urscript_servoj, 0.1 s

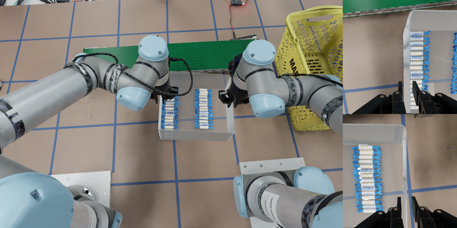R joints 92 -103 137 -125 -90 8, 325 -228 100, 0 1 -100, -10 -99 -1, 22. L joints -117 -95 -120 -54 91 -22, 354 44 112, 0 0 -100, -10 -99 0, 22. Camera -38 20 897, 39 -2 -92, -6 -100 -1
servoj([1.5994, -1.7920, 2.3965, -2.1862, -1.5786, 0.1352]) # right
rq_move(193) # right
servoj([-2.0367, -1.6537, -2.0893, -0.9460, 1.5821, -0.3801]) # left
rq_move(192) # left

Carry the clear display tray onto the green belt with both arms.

servoj([1.5985, -1.7693, 2.4121, -2.2248, -1.5786, 0.1374]) # right
rq_move(192) # right
servoj([-2.0364, -1.6677, -2.1017, -0.9195, 1.5819, -0.3797]) # left
